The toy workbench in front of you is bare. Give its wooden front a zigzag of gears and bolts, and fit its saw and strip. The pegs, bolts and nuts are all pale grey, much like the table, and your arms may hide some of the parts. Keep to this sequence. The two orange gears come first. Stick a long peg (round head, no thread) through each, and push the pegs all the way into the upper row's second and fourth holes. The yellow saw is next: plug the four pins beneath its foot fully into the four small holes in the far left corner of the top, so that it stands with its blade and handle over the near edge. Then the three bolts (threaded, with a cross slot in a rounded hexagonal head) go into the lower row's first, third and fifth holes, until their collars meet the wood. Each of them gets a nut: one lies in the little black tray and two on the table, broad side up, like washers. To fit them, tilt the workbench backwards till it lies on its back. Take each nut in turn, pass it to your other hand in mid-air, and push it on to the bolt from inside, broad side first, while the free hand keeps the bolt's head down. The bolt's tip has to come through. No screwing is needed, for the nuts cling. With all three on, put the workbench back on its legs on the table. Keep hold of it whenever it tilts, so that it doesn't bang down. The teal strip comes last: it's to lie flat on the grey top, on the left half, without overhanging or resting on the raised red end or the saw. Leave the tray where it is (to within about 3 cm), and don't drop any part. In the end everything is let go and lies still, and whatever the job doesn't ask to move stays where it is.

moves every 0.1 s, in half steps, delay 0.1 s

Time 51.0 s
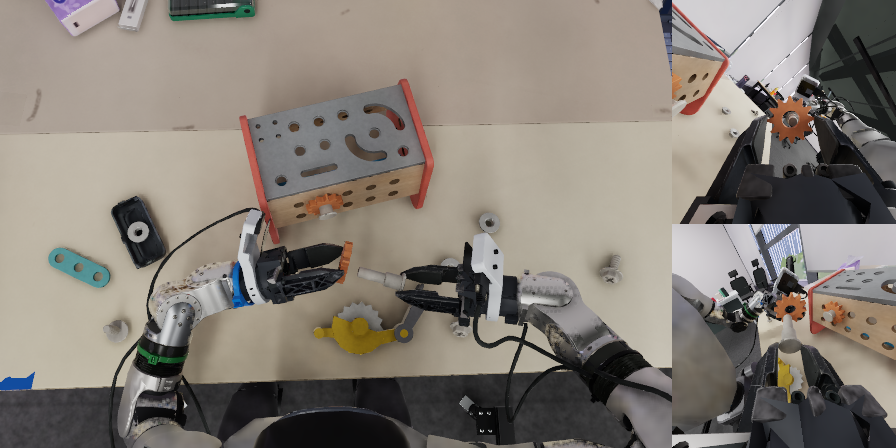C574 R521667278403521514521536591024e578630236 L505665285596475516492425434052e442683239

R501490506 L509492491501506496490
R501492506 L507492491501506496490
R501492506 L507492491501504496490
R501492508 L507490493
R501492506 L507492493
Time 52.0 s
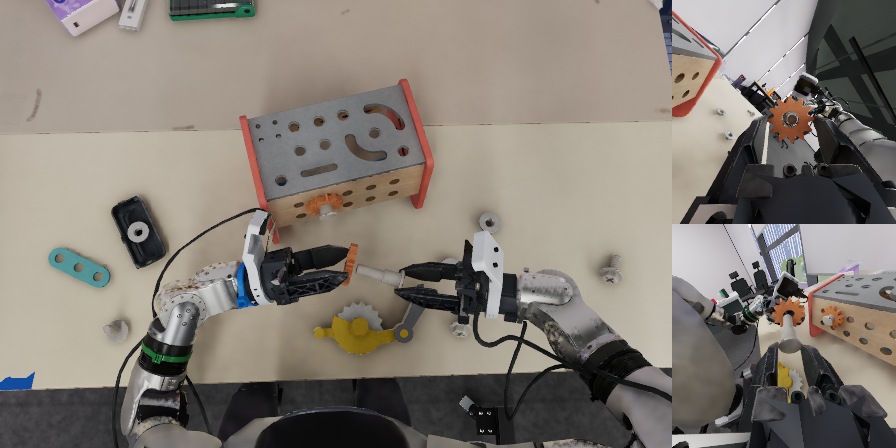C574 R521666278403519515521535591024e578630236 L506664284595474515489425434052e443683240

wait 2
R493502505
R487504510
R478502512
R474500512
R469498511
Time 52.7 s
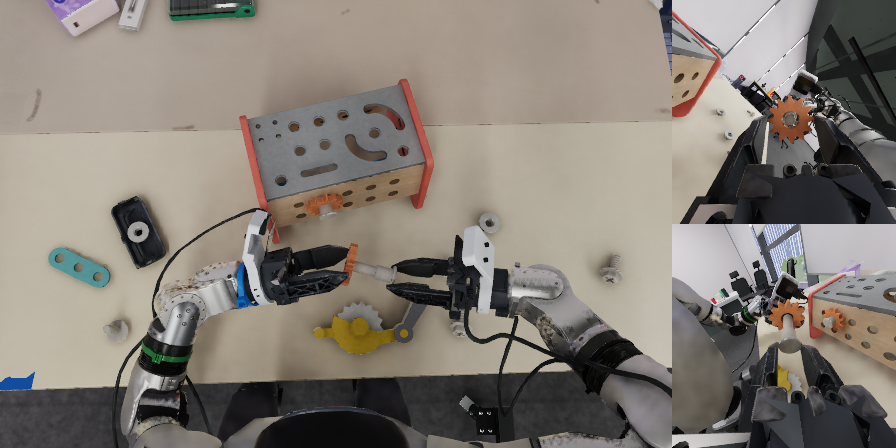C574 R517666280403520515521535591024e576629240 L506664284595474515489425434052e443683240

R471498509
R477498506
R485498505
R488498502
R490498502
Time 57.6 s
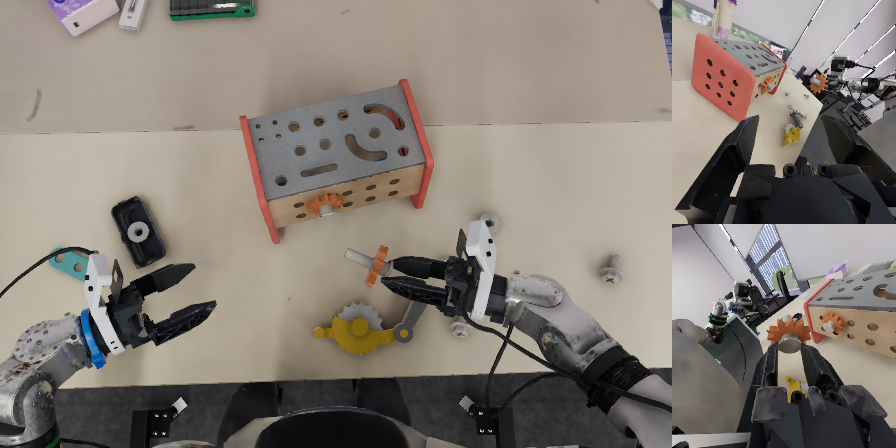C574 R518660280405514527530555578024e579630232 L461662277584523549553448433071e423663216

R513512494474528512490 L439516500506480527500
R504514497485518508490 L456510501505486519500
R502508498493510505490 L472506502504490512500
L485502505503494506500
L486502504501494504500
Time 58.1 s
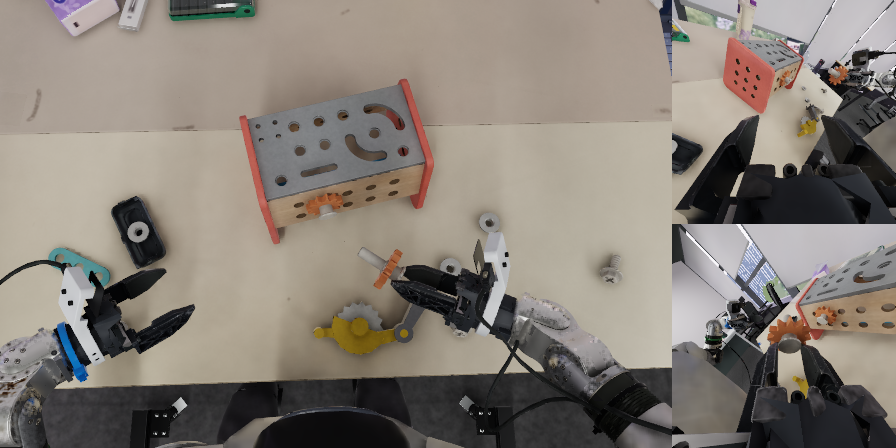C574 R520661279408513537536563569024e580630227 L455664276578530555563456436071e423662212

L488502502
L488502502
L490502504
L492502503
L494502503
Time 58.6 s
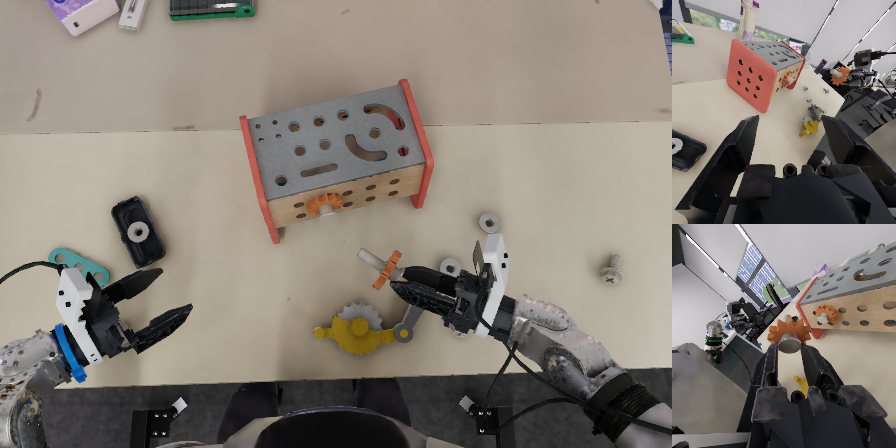C574 R519661279408512537536565567024e580630227 L454664276576531556564457437071e423662211

hold
hold
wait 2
R524498498510502500490 L491508497501498504500
R548498496522502500490 L483514497501496508500
R564512508524514496490 L473522496504494512500
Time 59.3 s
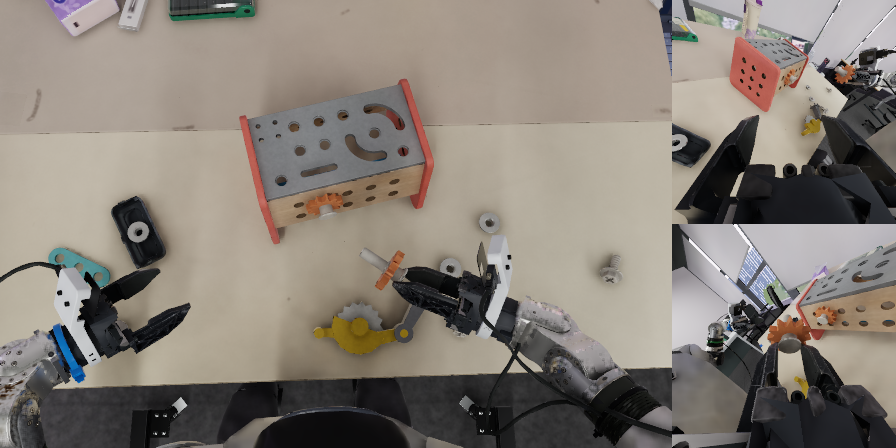C574 R522661279408510539536564568024e580630226 L452665276575533557566458438071e423661211

R566526520517526495490 L467526497506490513500
R556536532506536497490 L463532496507488517500
R546540537500540498490 L463534496507488519500
R535544543492542499490 L463534496507490519500
R534544545488544500490 L463534496507492519500
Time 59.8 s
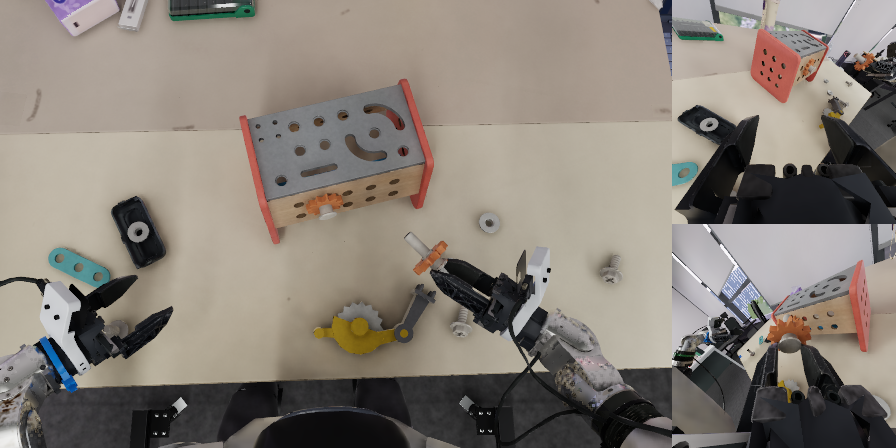C574 R534668285421509561554558561024e580632226 L444672276564540566577470443071e426662205

R527544544486544498490 L461536494505490519500
R523544543486542500490 L461536494505488519500
R515560532478542500490e512564484 L461536494505488519500
R513590518463542498490 L461536494505490519500
R482594503457536487490 L460538492505490519500
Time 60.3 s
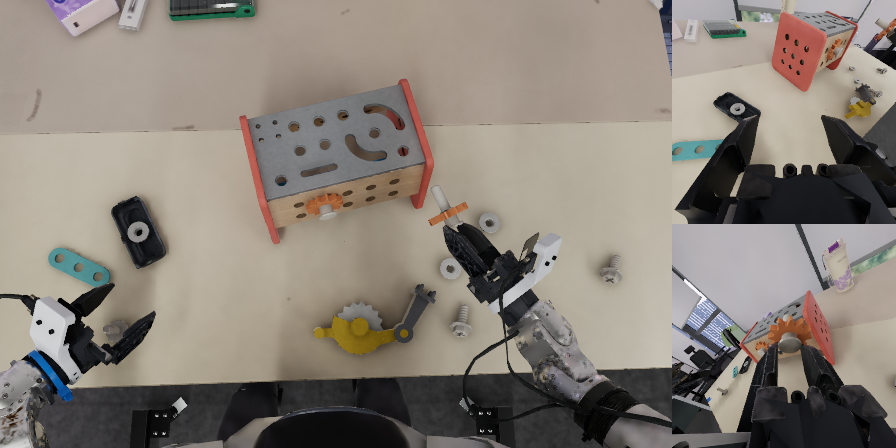C574 R539671297445509583569561539024e581639228 L435680275553546572584482449071e428664201

R455554511469528481490 L460538492505490519500
R433526499476514476490 L468532493505492515500
R431512487482502475490 L477524496502494512500
R438504482486494478490 L485518496501494508500
R449500484491494481490 L487514496501496506500
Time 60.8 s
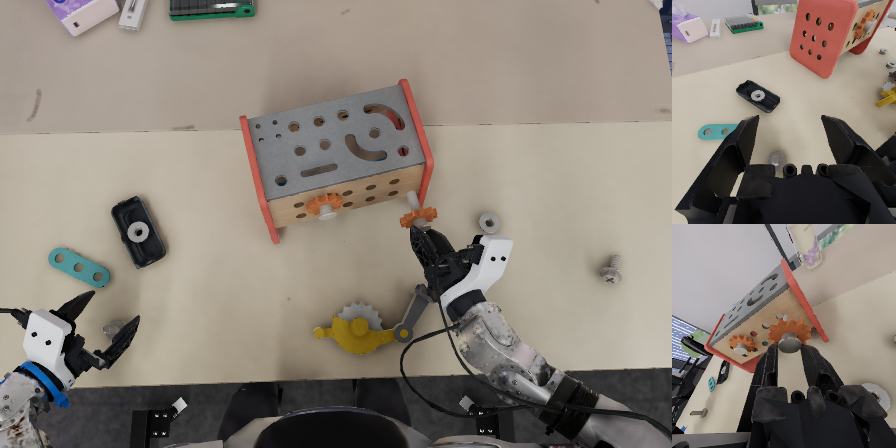C574 R529680299462532587580559513024e581654230 L428686274542549576589494455071e431666199

R460500488495494485490e489532522 L491512495503496506500
R467500495498496486490e489532520 L491510497
R476500502498496488490 L493510497501498504500
R481496505500496490490 L495508497
R485500505499496492490 L498506498501498504500
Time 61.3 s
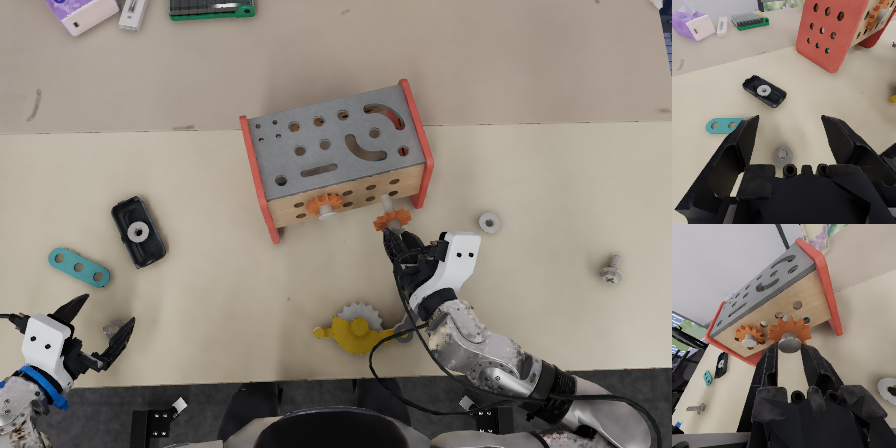C574 R521679298463538584583554512024e578661235 L425688273538550578590497457071e432666199

R485500505499498492490 L498506498
R487500506501498492490 L496508499
R487500506501498494490 L497506496502500502500
R492500503501498494490 L500504498
R496498503
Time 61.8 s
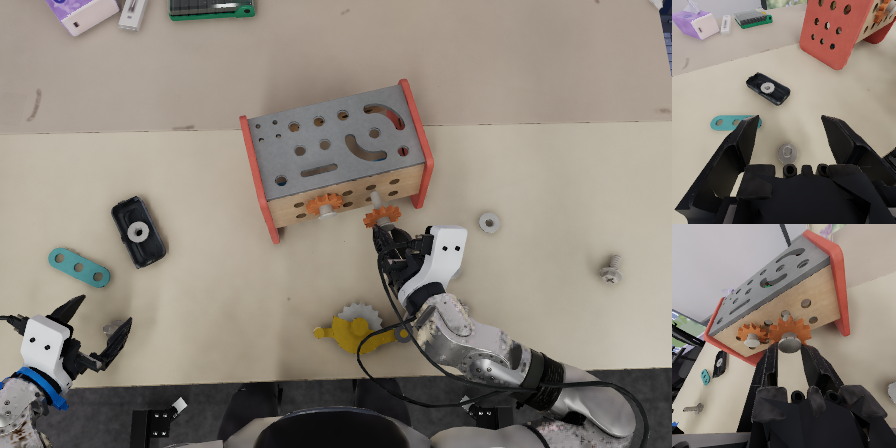C574 R518680300463541583585552512024e576663239 L424689273536550579591500459071e432667199

L504502499
R500496502 L504502499
R500494500 L504502499
R500494500
R498494500
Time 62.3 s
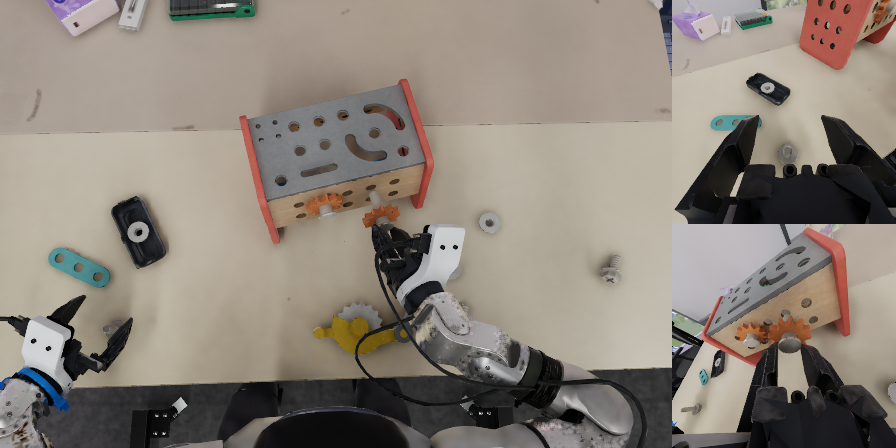C574 R518680300463542583585551512024e576663240 L424690273536550579591500459071e432667199

R500496500
hold
hold
hold
hold
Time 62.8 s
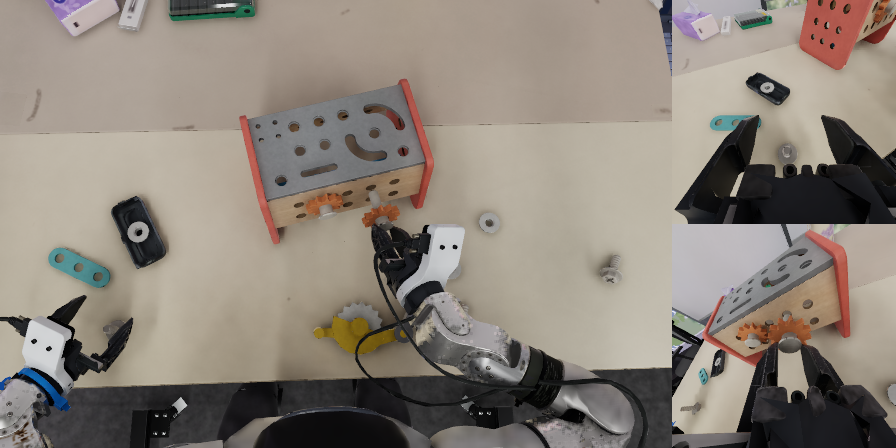C574 R518680300463541583586550513024e576663240 L424690273536550579591500459071e433667199

R499500504
R499500508
R498502511
R497504509
R497504507
R497502507
R497502507
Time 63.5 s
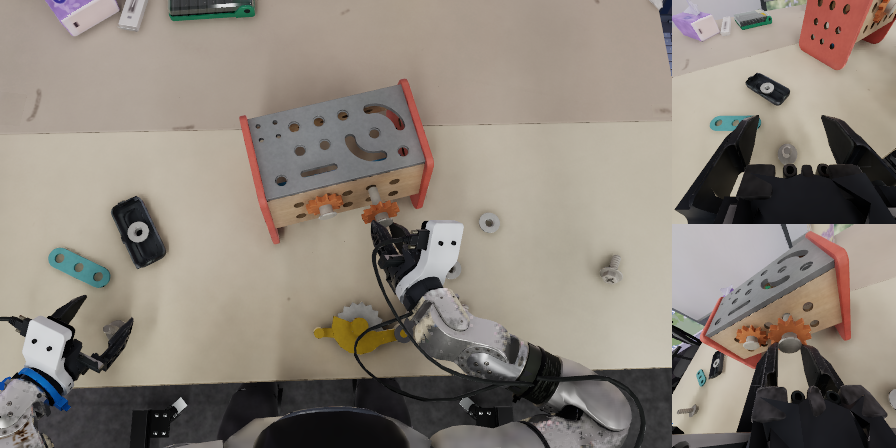C574 R518680301463541584586550513024e575664241 L424690273536550579591500459071e433667199

R497502507
R497502507
R497502507
R499502504
hold
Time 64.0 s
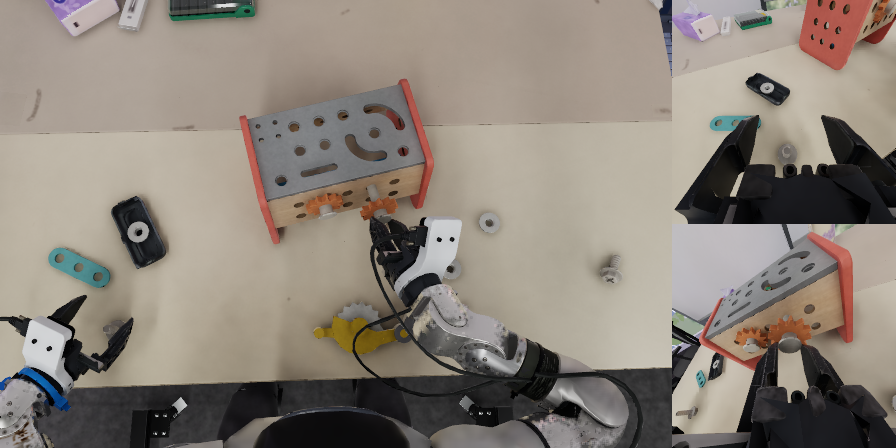C574 R517680302463541584586549514024e575664242 L424690273536550579591500459071e433667199

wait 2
R497502509
R497504517
R495506521
R495508521
R495506519
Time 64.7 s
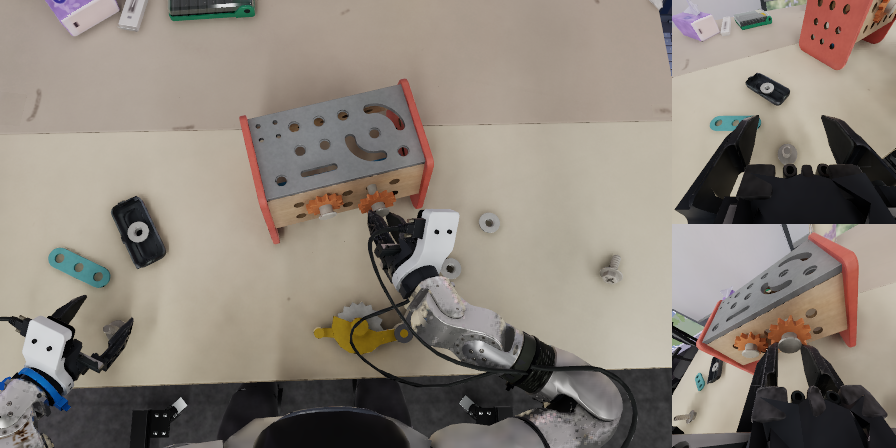C574 R516680306463540584586550514024e574665244 L424690273536550579591500459071e433667199

R496506515
R496504513
R496506513
R498504511
R497504509
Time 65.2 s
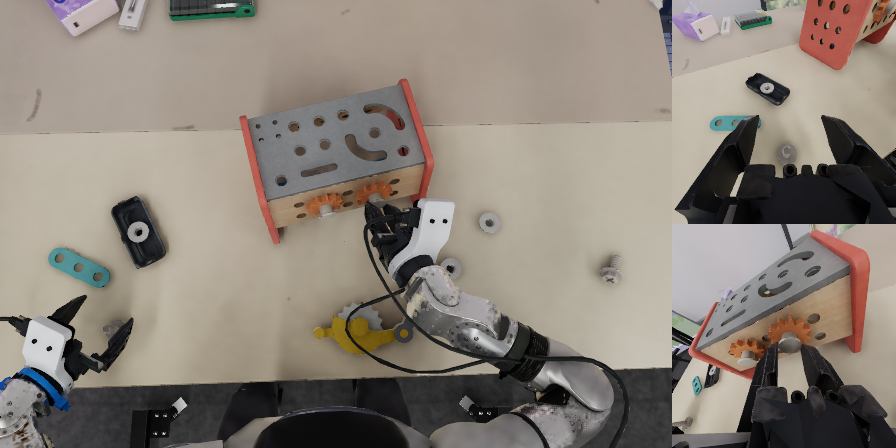C574 R516681308463541584586550513024e572666246 L424690273536550579591500459071e433667199

R497502509
R497500507
Re494510499
Re496510499
hold
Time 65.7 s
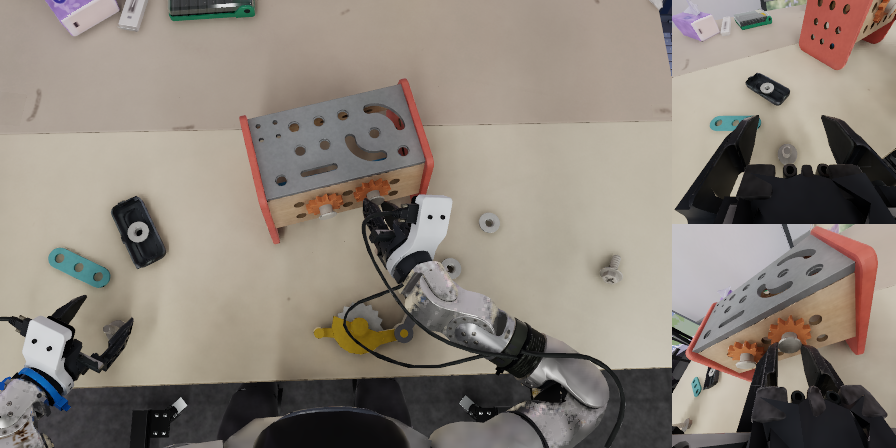C574 R515682309463541583585550513024e572667247 L424690273536550579591500459071e433667199

hold
hold
hold
R502500502500500498515 L516486499498510502476
R502500502500500498515 L530474499499522504476
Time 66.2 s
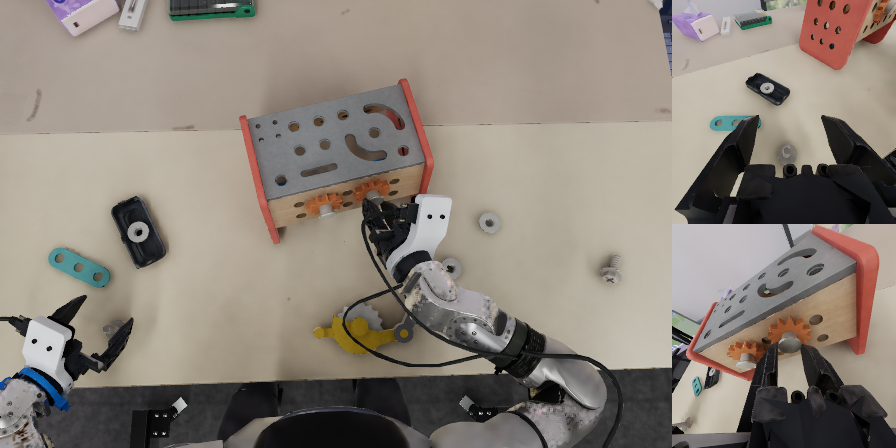C574 R515682310463541583586550513026e571667246 L425690273536550578591501458061e432666199

R502500502500500500513 L548460498499534508486
L557450499501542508500
L562452498501544508500
L562456498501546506500
L564466496499544506500
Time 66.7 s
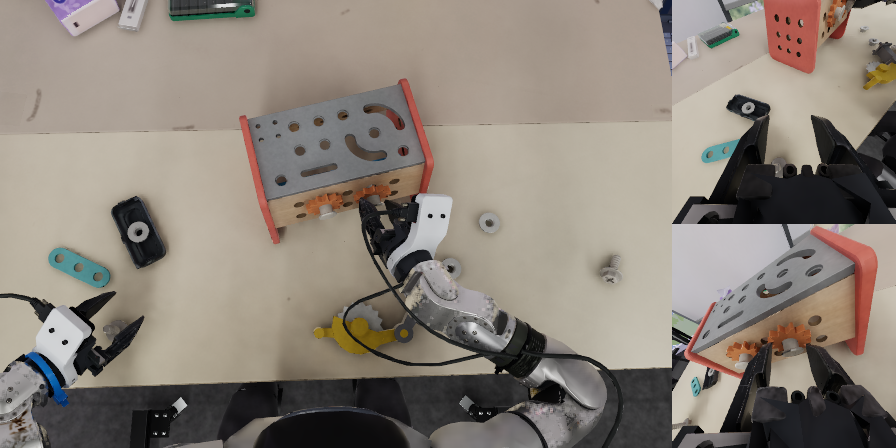C574 R515682310463541583586550513038e571667246 L436681273554554564573506432047e428662201

L562472498499544506500
R504498485 L562480498501546508500
R506494473e508504476 L562488498499546506500
R519494454500502498500e518496459 L564492496499546506500
R532492446501504494500 L564496496499546506500
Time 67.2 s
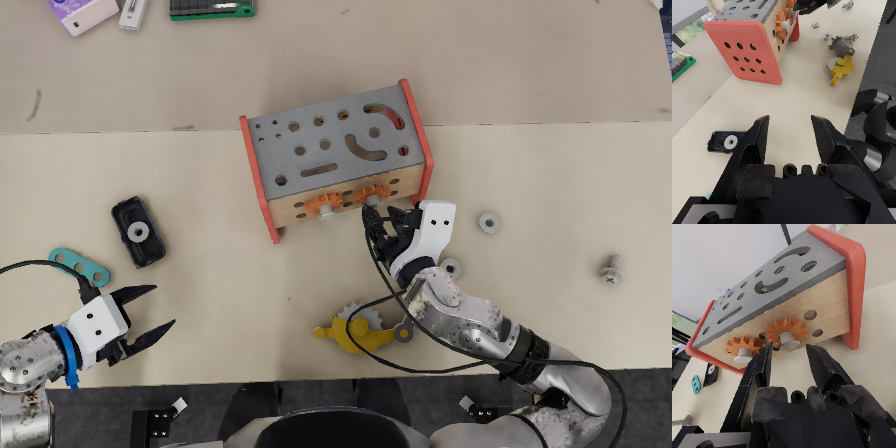C574 R517682307464542583586550512038e573666243 L448677273568558545548511413047e423658207

R552498455500508490500 L560500494499544506500
R565498473502512489500 L558502495497542507500
R549500488503510493500 L540502496497528505500
R551502490503512493500 L540504496497528505500
R561506488501514492500 L546504495497534505500
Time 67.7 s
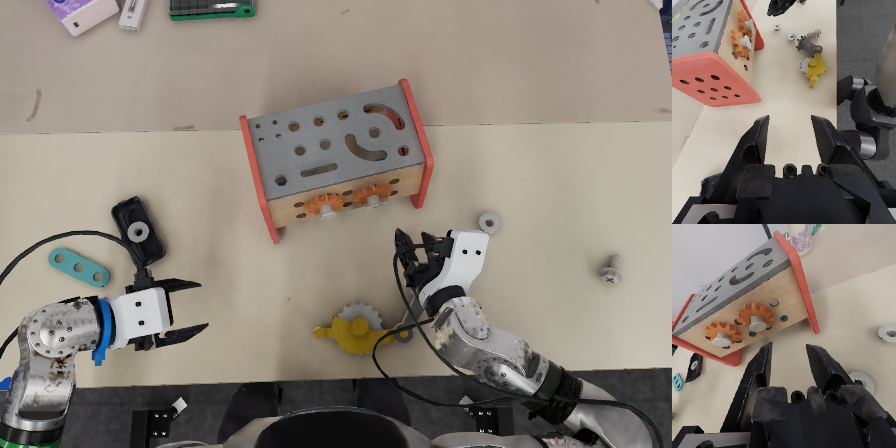C574 R529684299473547584590544504038e579660233 L460676272574562524520513403047e419654217

R553506489500510490500 L538502496499530504500
R553502491503510491500 L540506496496528503500
R561506488500512490500e506470465 L544506497497530505500
R555508491500512490500e503478469 L536504498497526505500e497476545
R556502495502512489500 L536508494495528505500e501482546
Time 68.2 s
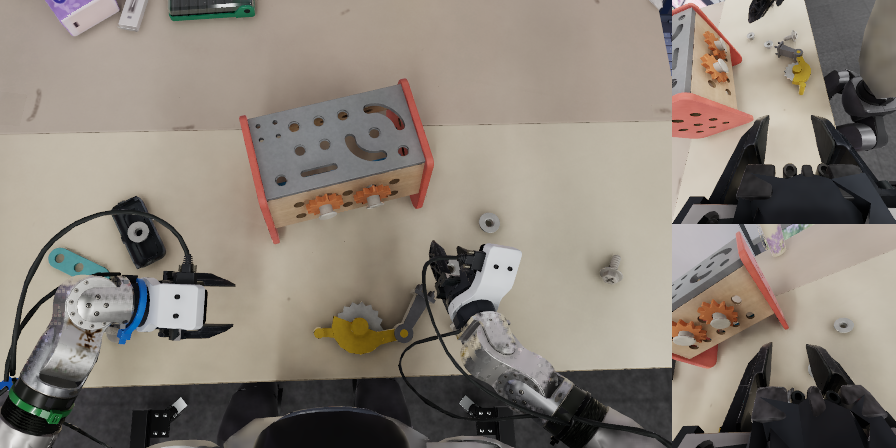C574 R542688295485551585593537494038e581651225 L470676272575566506494515401047e418652227

R565506492502514488500 L542508495495532505500
R557508491500512490500 L535506501497524505500
R558504495502512489500 L530514497493524507500
R567508491500512488500 L534514499493528509500
R559510490500510488500 L531508501497524507500
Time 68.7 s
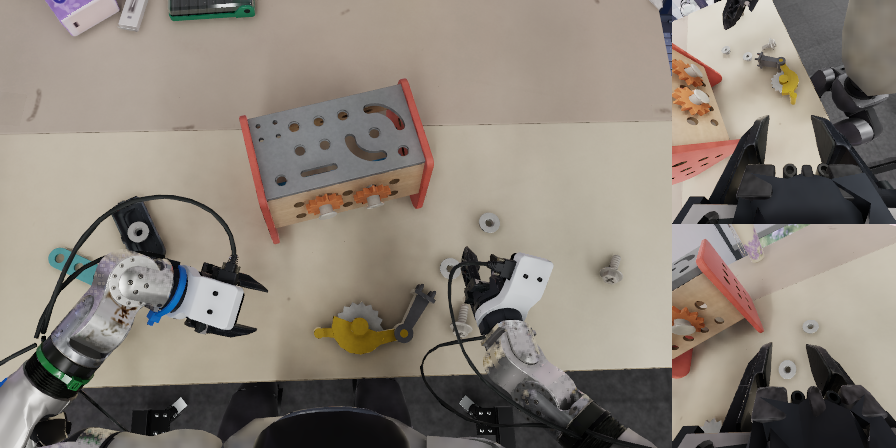C574 R555690292497553585594530484038e581646220 L479677271572568488471514405047e420651238

R560506492502512488500 L528516500496524511500
R567508491500514488500 L535516501498530511500
R561514486498512490500 L531510505499524508500e525494553
R563512488498512488500e496504476 L529516505498524511500e526488550
R570514485498514488500 L535516504500528510500
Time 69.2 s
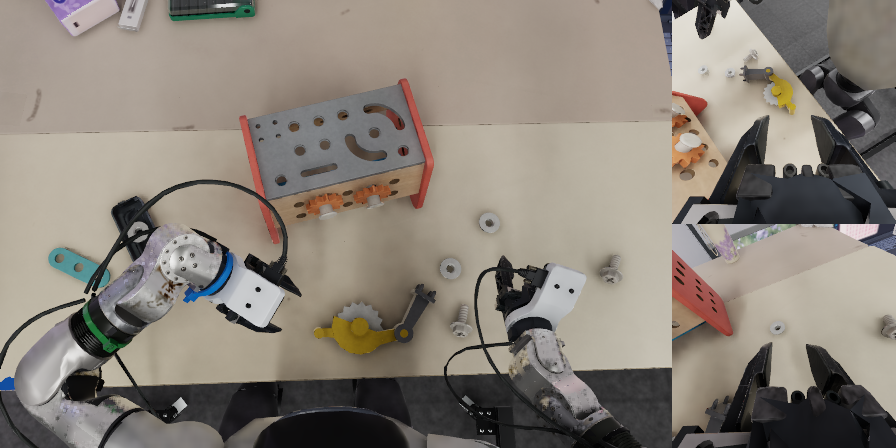C574 R569692290510553584594523475038e581644216 L487679271562573471448511415047e427655253

R560518482494512489500 L535512503499526506500
R564518482494514487500 L531518505499526508500
R572520480494514487500 L537520506502530510500e547492551
R562518482494514489500 L532516509503524508500e540482544
R566520479494514489500 L530526507502526510500
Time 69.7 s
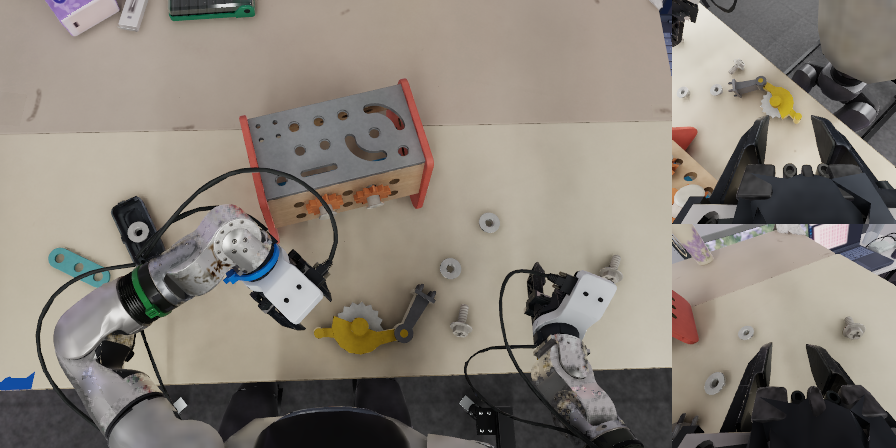C574 R581695287521554581593515466038e580644213 L496682270552574458430508429047e435655262

R571522476494516487500 L539534506499530508500
R563520478494514489500 L536526508503526506500
R557518479494512491500 L526526512503522508500e545484529
R553518479494510491500 L524526512505522507500e545478527
R553518479494512491500 L530524507503522506500
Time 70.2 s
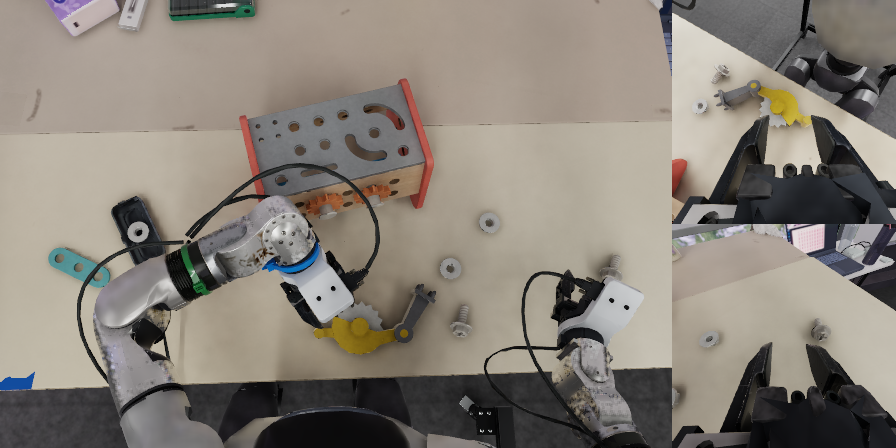C574 R593698285532554578590508458038e580645212 L503689270538577449417504445047e445655269

R545516481494510491500 L525522506501516504500
R530514485495506495500 L516510510502510502500
R526512486495506495500 L512508512505508503500e525476514
R524512486497506496500 L512506512505508503500e525472514
R524512484495506495500 L517506507502508502500
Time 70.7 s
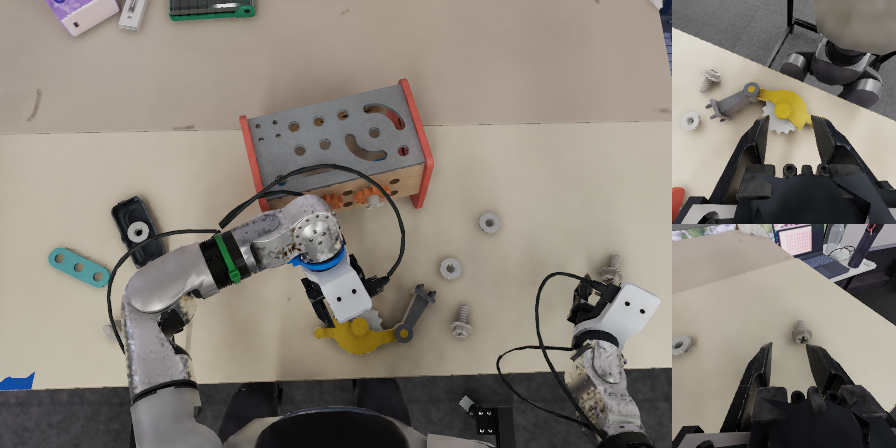C574 R600699284538553576588504453038e580646213 L507694270529578445411502455047e453654273

R524512484495506495500 L515506506500508500500
R524512484495504495500 L515504508502508500500
R524510486495504495500 L516502510502508502500e530482509
R520510487495504497500 L512502510504506501500e526476510
R514510488 L508498509
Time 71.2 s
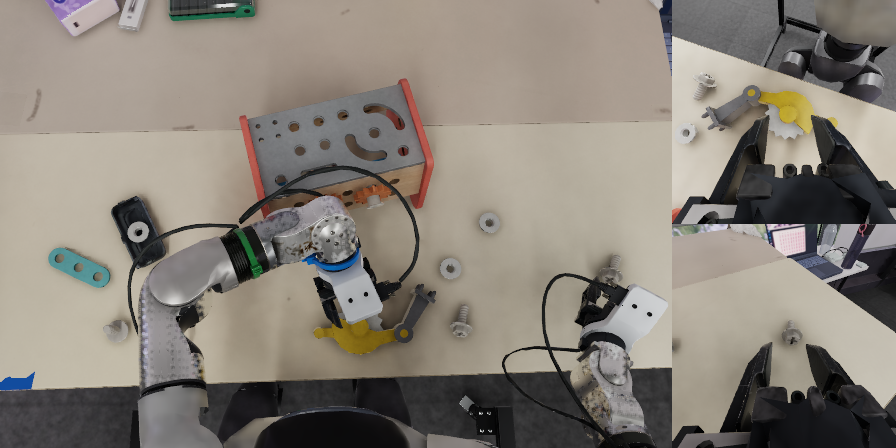C574 R604700282541553574587501451038e580647213 L510697270524578443408501462047e458653274

R508508489 L507496507
R506508489 L508492509
R506508489 L508490509
R508508489 L508490509
R506508489 L508490509
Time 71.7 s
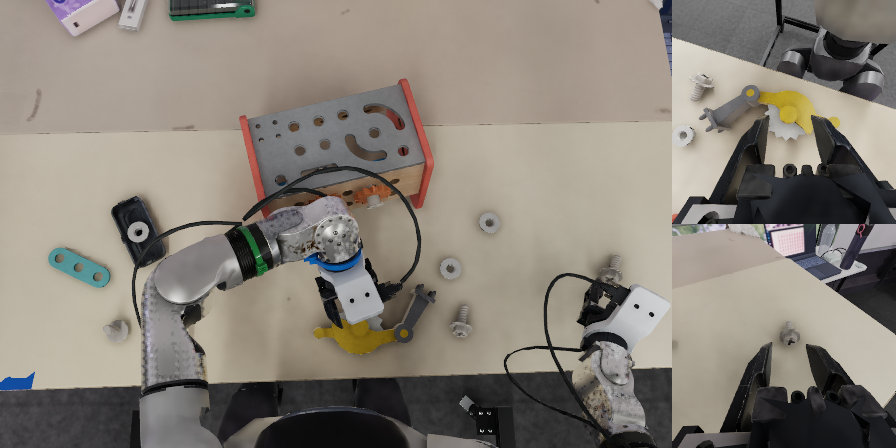C574 R605701282542553574587501451038e580647213 L510697270523578442407500463047e459651275

R503506493 L505492507
R499504496 L503494504
hold
hold
hold
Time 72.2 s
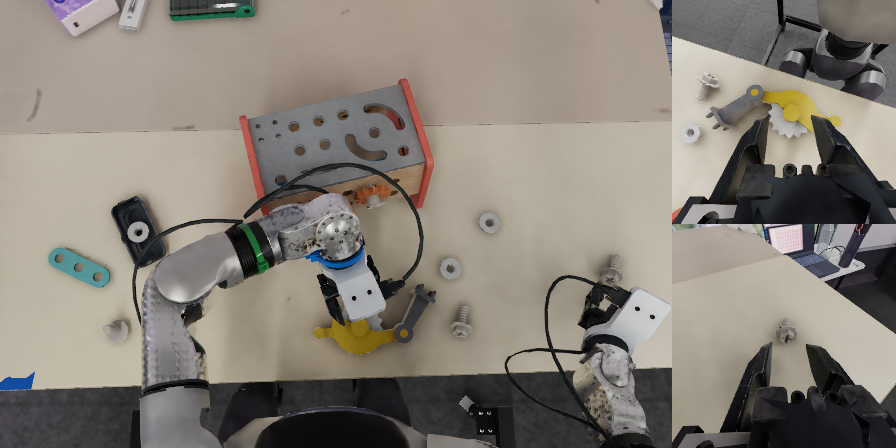C574 R605701281542554573587500450038e580647213 L511696271524578443407501463047e460651275

hold
L499514496
L498524490
L498528488498500502500
L496528488
L498524488
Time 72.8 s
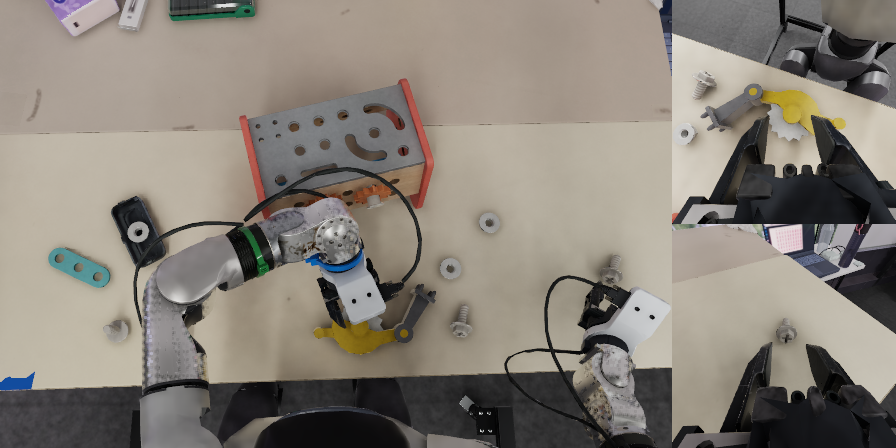C574 R605702281542554573587500450038e580647212 L511699270525578443408501461047e460652275

L496524490e502498502
L499520492e504494501
L498518490
L500516490
L501516492
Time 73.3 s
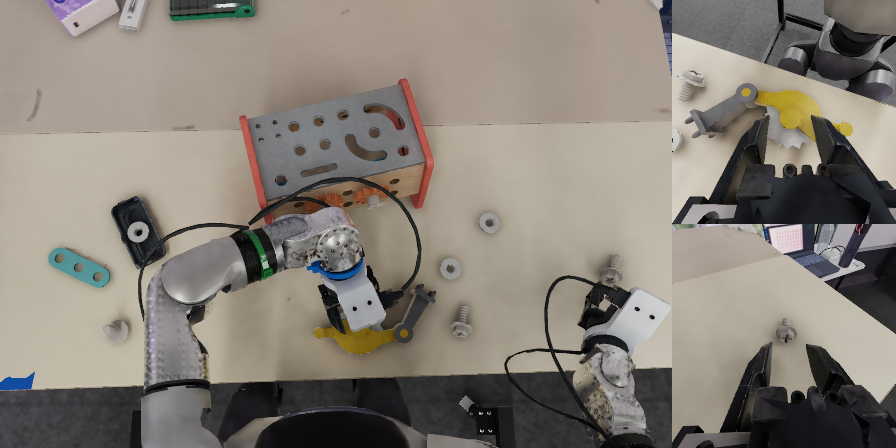C574 R605702281542554573587500450038e580647212 L511703268524578443408501462047e461652275

L501512492
L497510494
L497508496
L496506499
L496506499
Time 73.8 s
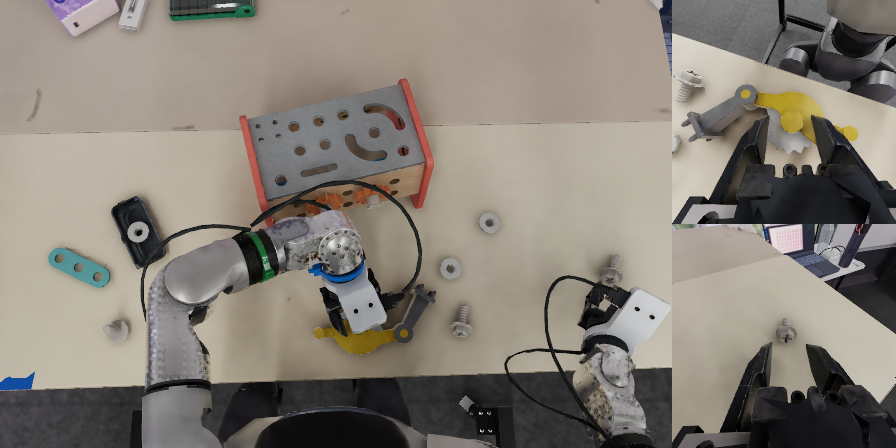C574 R605702281542554573587500450038e580647212 L512704267525578442408501462047e461653275

L495506497
L496504499
hold
hold
hold
L498502500500500500487
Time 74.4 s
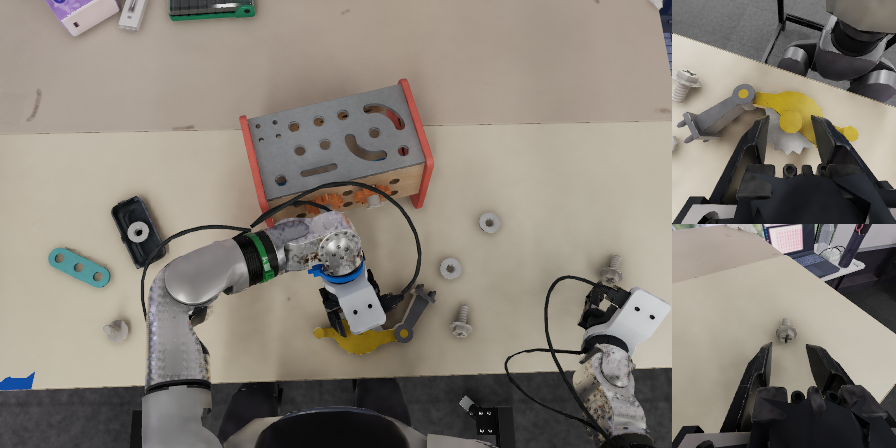C574 R605702281542554573587500450038e580647212 L511704267524578442408501462047e461653275

L498502502500500500487
L498502502500500500493
hold
hold
hold
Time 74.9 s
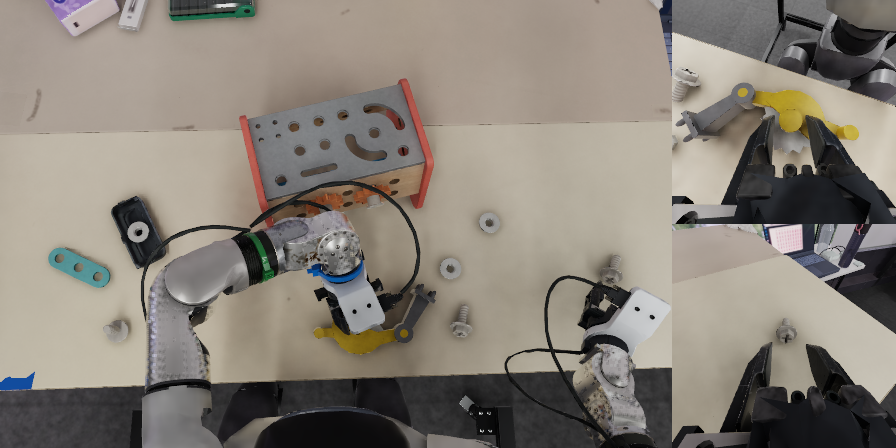C574 R605702281542554573587500450038e580647212 L511705267524578443408501462035e461653274

L500500500500500500465
L500500500500500500466
L500500500500500500475
L500500500500500500475
L500500500500500500475
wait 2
L500492500
L500484500
L500470500
